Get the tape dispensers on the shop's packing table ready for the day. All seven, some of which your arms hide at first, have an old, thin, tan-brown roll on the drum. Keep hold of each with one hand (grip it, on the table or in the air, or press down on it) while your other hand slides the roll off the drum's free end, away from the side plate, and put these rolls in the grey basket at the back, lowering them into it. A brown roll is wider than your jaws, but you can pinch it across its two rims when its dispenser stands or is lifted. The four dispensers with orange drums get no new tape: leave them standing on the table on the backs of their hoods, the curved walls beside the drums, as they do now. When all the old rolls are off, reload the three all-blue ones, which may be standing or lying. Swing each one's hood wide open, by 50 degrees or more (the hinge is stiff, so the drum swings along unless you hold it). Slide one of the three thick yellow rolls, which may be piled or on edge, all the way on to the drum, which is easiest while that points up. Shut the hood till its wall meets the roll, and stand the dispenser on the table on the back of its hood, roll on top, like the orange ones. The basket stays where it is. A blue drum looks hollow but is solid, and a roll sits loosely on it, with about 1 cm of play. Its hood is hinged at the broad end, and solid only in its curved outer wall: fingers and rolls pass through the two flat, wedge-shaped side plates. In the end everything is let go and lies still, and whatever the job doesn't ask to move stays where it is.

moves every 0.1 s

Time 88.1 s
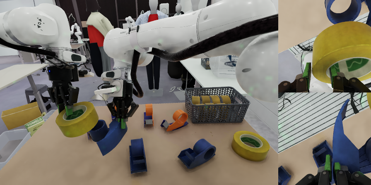C526 R478599367490583446408513536004e563526316 L431580366500595468591487461029e385508277

L517525527493480498490
L518525526493480499490
L512517515497488500490
L505513505499496500490
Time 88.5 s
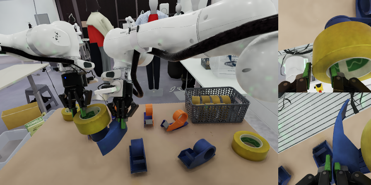C526 R478599367490583446408513536004e563526316 L437590374509592462597484483029e390509289

L502511500
L502513500
L503518501
L504521501
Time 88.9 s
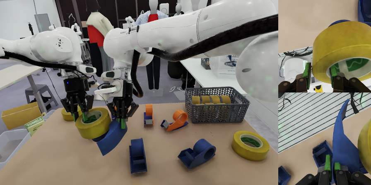C526 R478599367490583446408513536004e563526316 L437594374509592462597484483029e390509290

L504520501
L503518501
L501509500500500499515
L500503500500500499515
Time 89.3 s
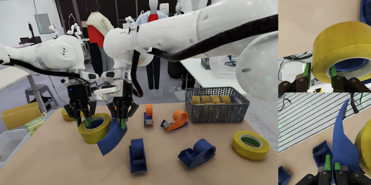C526 R478599367490583446408513536004e563526316 L438601374509592462597484483029e391509291

L500499500500500500515
L499501500500500500508
R498497500 L499503500
R499498500 L499502500
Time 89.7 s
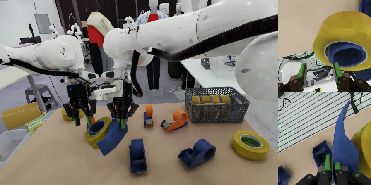C526 R478599367491583446408513536004e563526316 L438601374509592462597483484044e391509291

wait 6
L500500500
L499494500500500501500
R500500499500499501496 L499487499
R500500499500499503496 L496480500498501497505
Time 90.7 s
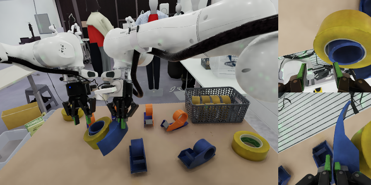C526 R478599367490583445407512536004e563526316 L438598374509592462597483483045e390509291

R501500499500498504496 L493478502496503491505
R501501500500496507496 L487479509491507474514
R501502499499495510496 L484479514487511460511
R500503500499495511496 L485493522484513452519
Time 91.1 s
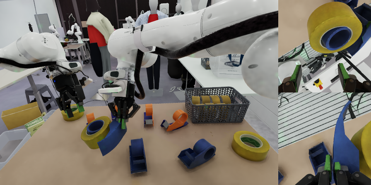C526 R478599366484581444405502530004e565525315 L432589377540575447578442477061e389512300

R502503499499495510496 L492507526483515451511
R500501499500495509496 L504516525485513453517
R499502499500496510496 L504514522488511456509
R500502500500496508496 L507510513492508464508
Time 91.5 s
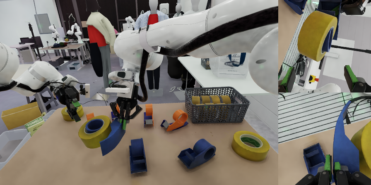C526 R479600366477578442403489524004e568523314 L432596385564526427521404484079e388528330

R500502499499497507496 L512511507492507471500
R499501499499497505496 L513512504494504478500
R499501500499498505496 L509510504495502482500
L502503503498501491500
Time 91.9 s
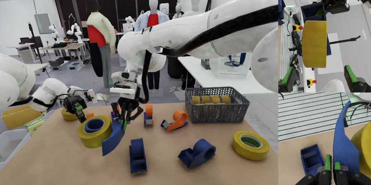C526 R479600366474576441404483521004e569523314 L436601387564500423490401492079e386541342

hold
L501498501
hold
hold
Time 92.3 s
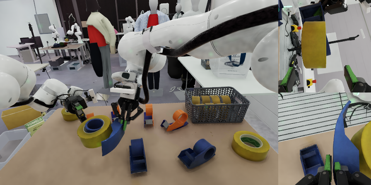C526 R479600366473576440404482521004e569523314 L436600387563499423489401492079e386542343

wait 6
L507503491498499500500
L515506481496498499500
L522505474497497499500
L523500475
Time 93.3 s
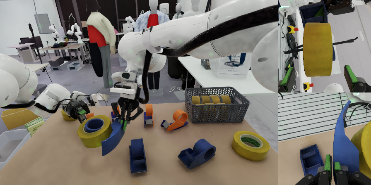C526 R479600366473576441404482521004e569523314 L442602380564496424488401496079e388538340

L520496477
L520498477
L518500481499499502500
L515498484498499505500
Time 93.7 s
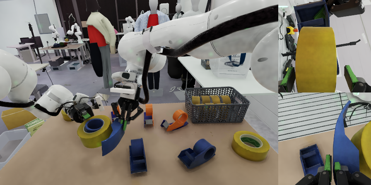C526 R478600366473576441404482521004e569523314 L449601371565497424491400497079e391532334

L508495492498499511490
L504495497497498515490
L501497499497498514487
L501496498497499510495
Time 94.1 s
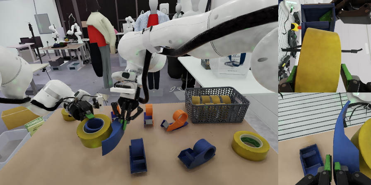C526 R478600366473576441404482520004e569523314 L451600370566505425508400500068e391527329

L501499498499499505460
L501498499500500502460
L500498499500500500460
L500499499500500500460
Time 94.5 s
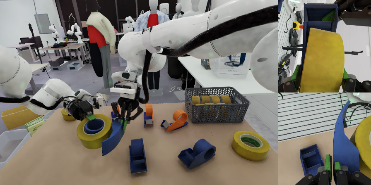C526 R479600366474576440404482520004e569523315 L451600370566508425513401501059e392526328

L500498500500500500460
L500498499500500500460
hold
hold
hold
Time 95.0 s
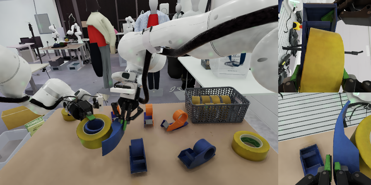C526 R478600366473576440404482521004e569523314 L451599370566508425513401501059e391526328

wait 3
R500500499500502500496 L500500499500498500490
R499500499500503500496 L501500499
R499500498500506500496 L501500497500495500490
R498499498499508500496 L501500497501494500490
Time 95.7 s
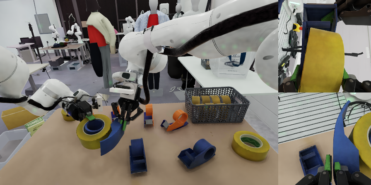C526 R478600366470576442405483527004e570522313 L451599369568508427513401501059e391524326

R498499497499510500496 L501500495501492499490
R498499497498510500496 L501500494501492500490
R498500497499510500496 L502501494501492500490
R498501498499509500496 L502501495501493500490
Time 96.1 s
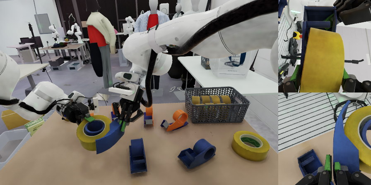C526 R477600365462575445410483540004e572519308 L451599367575509435513401501059e390520320

R498500498499507500496 L501500496501495500490
R499500499499505500496 L501500498501496500490
hold
hold
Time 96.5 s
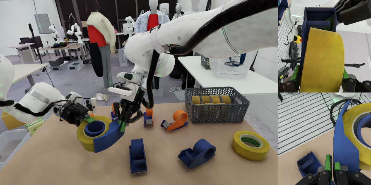C526 R477600364459574447412484545004e573518306 L451599366578510438513401501059e389518317

hold
hold
hold
R500500500500500500514
R500500500500500500507
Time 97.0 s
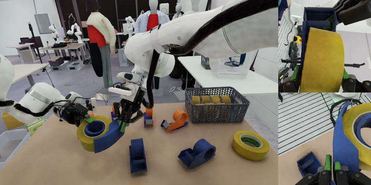C526 R477600364459574447412484545009e573518306 L451599366578510439513401501059e389518317

R500500499500500500506
hold
hold
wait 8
R506489509
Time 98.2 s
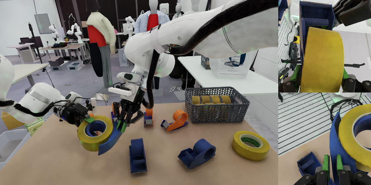C526 R477600364459574447413483546011e573518306 L451599366578510439513401501059e389518317

R512477517
R516471520
R515475517
R506490509 L498502501507500505490
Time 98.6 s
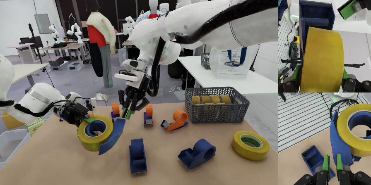C526 R482590371458574447413483546011e574518307 L451600366578511439514401499059e389517315

R501498504 L496504503515500510490
R499503500 L494503504524500516490
L493503503526501517490
L493507504527502519490
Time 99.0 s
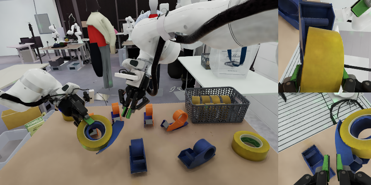C526 R482590371458574447412483545011e574518308 L449601369571547448534412467059e388511300

L493508504527503519490
L493508506527503520490
L492506505527503520490
L492506506526504521490
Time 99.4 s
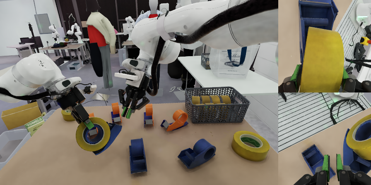C526 R482590371459574447412484545011e574518308 L446604371551581470551444435059e386508281

L492506507526505522490
L492510507525505523490
L491513508525505523490
L493517506520505518490
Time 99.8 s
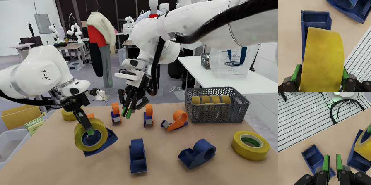C526 R482590371459574447412484545011e574518308 L443609373521598499556487418059e386508268

L494517506515503514490
L496510506507501507490
L498501505503500503490
L500496503
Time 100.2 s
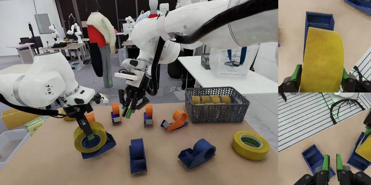C526 R482590371459574447412484545011e574518308 L442612374512599507555499417059e387508266

L500497503
L501498503
L501498503
L500499502
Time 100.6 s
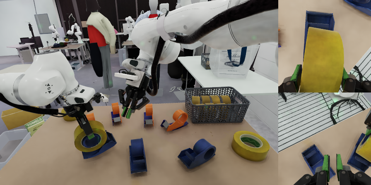C526 R482590371459574447412484545011e574518308 L442612374513599507555499417059e387508266

hold
hold
R516498501499507494500 L500506501
R532497501498515487500 L500512500
R554493500498524481500 L500518500
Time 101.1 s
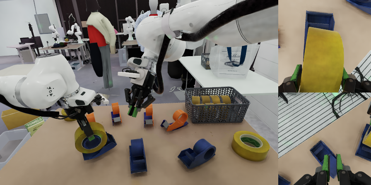C526 R491589373461578451419497559011e577516303 L442615374512599508555500417059e388508267

R562493498497530477500 L500518500
R565495499498533477500 L501517500
R564496499498533478500 L501516500
R564496499499534480500 L501514500
